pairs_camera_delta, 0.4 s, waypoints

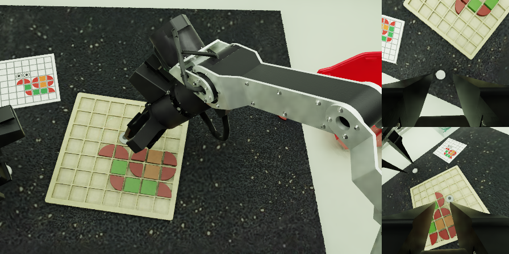R -92 4 679, -62 32 71, 45 -60 66, 31. L -305 63 662, 1 36 93, 48 82 -32, 43. Camera 691, 10 -44 -89

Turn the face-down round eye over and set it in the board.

R: position x=+0 y=+0 z=+0 grip=-1 | L: position x=-4 y=+2 z=+9 rotation rx=-4.4 ry=-4.5 rz=+3.8 grip=-1
